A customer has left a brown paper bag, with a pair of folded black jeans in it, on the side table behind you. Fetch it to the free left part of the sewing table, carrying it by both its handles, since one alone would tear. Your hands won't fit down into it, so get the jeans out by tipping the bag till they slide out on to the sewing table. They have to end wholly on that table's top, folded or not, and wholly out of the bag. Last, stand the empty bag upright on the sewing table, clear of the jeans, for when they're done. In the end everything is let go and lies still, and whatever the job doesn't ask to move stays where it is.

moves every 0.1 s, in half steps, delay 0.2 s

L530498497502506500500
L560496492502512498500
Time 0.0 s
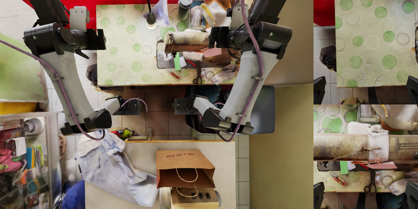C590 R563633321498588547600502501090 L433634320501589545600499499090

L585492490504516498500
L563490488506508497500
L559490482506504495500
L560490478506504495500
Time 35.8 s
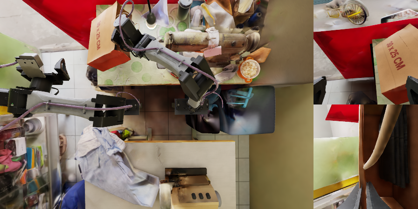C590 R442662337427553542549584479004 L393627297495539592599512501088

R471440537507532552497
R472440543511534549497
R470438547515538547497
R471440551516540545497
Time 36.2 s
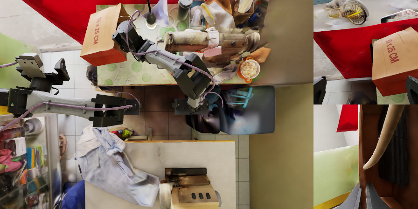C590 R441665340426545549535589472004 L393627297495539592599512501088

R473438553518542542497
R479438554520542542497
R483436554520544544497
R487436552520544544497
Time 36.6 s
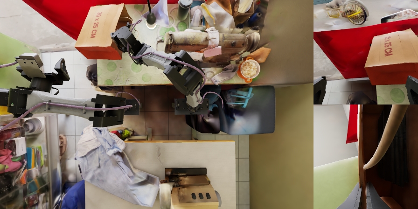C590 R437670345429537560522593469004 L393627297495539592599512501088

R493434551521546546497
R499432548519546546497
R503430548519548546497
R504426546519548548497
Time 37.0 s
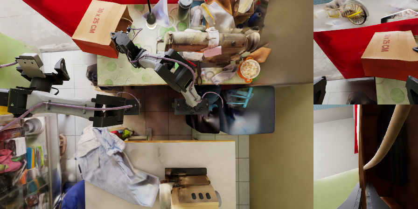C590 R435676349434528570508595470004 L393627297495539592599512501088

R508426545519548548497
R508420545523548550497
R508416545523548552497
R509414547523548554497
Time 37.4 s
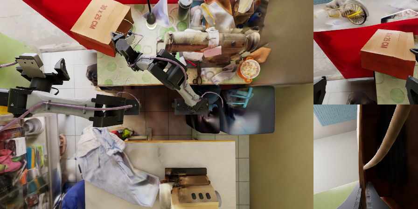C590 R434680352442519579496596473004 L393627297495539592599512501088

R508410545523546554497
R512410539524544556497
R511410533524544558497
R513410527524542560497
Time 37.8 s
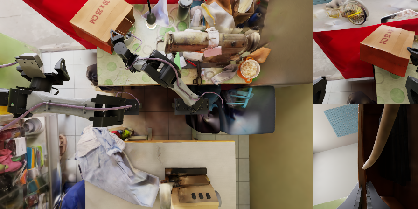C590 R433682357453509588484597482004 L393627297495539592599512501088

R514412521524542560497
R514410521526540562497
R512412523526538564497
R512412525528536564497
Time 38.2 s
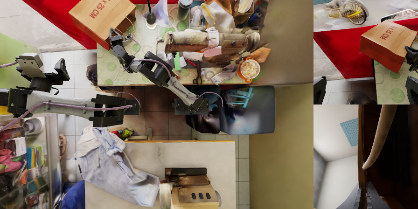C590 R432683360465498594474596493004 L393627297495539592599512501088

R510412523528534566497
R514414519528532566497
R520416516529530568497
R525416512529528570497
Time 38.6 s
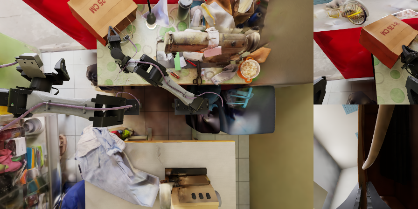C590 R429684364480484597465593508004 L393627297495539592599512501088

R531418509529526574497
R537416504529524574497
R544416500529520576496
R550416499527514576496
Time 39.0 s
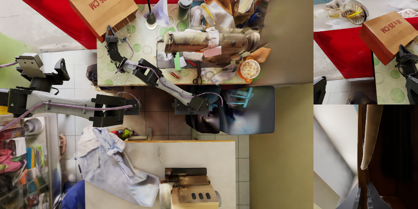C590 R429684366493472596456587522005 L393627297495539592599512501088

R552420499523508574496
R538428498518502559496
R528434499517494553496
R522438500517490551496
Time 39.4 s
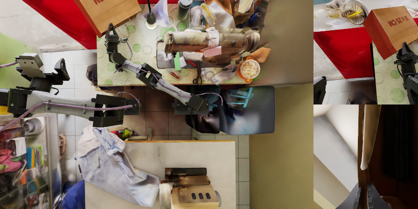C590 R434680367506465593442575532005 L393627297495539592599512501088

R518440500517488549496
R514442499517488547496
R508446495514488541496
R503448492513488535496
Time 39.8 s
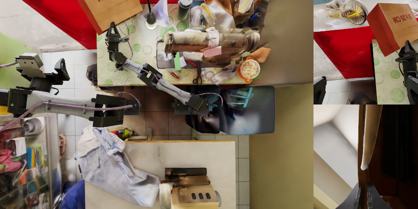C590 R436679368509463593437570534005 L393627297495539592599512501088

R497452490511488529497
R491454487510488523497
R485456489508490515497
R483458494505494508497
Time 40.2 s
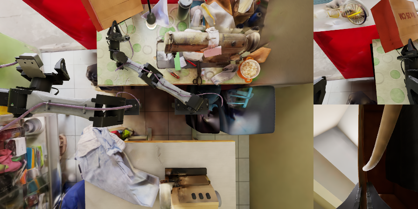C590 R439678368512461591428560535004 L393627297495539592599512501088

R486460499
R490462499
R490476499499502492497
R492494503497504488497
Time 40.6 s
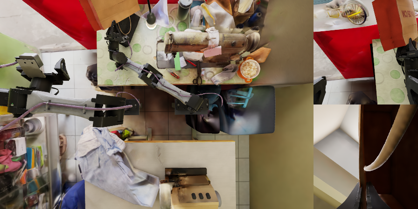C590 R438673367512459590422552534004 L393627297495539592599512501088

R494504503497504488498
R496514502495504488498
R498518500497502490498
R500524502495502492498
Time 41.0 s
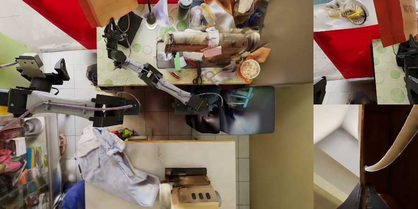C590 R437670367512458590423554535004 L393627297495539592599512501088

R500524502495502494498
R502512502
R504502500
R504502502
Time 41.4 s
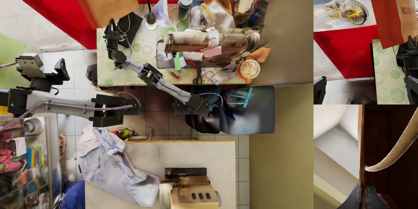C590 R437673367510459591426558534004 L393627297495539592599512501088

R504502502
R504502502
R504502500
R504508500
R502510500
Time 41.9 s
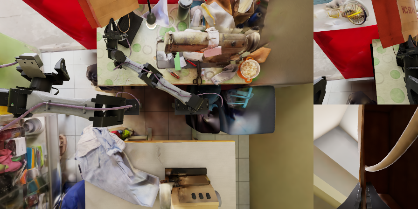C590 R437671368511459591425557535004 L393627297495539592599512501088

R502512500
R502510500
R500510500
R500508500
hold
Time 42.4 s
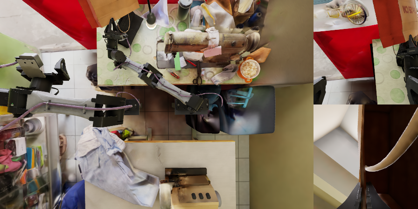C590 R437672367512460591425556535004 L393627297495539592599512501088

hold
R498496500
R498490500
R498490500
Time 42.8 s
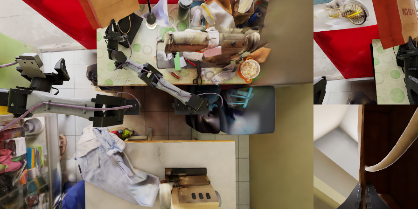C590 R437674367511460591426557534004 L393627297495539592599512501088

R478450500495496488498
R458408500490492475498
R455372496486490463498
R460334484489488465498
R461352476492488461498
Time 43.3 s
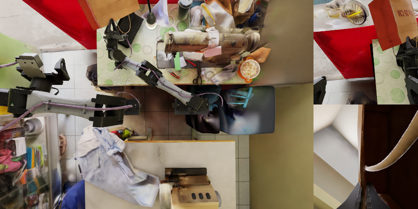C590 R434666369505468595435571527004 L393627297495539592599512501088

R457388474493486452498
R450444483494488442498
R447490491493490432498
R449506497493490428498
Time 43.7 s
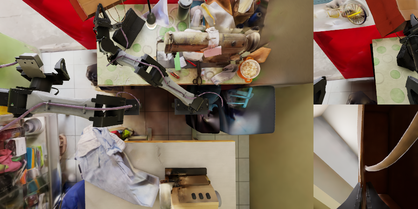C590 R431644366497469595443579524003 L393627297495539592599512501088

R451498495495490428498
R457474490497490432498
R460454486502488438498
R466452481504488439498
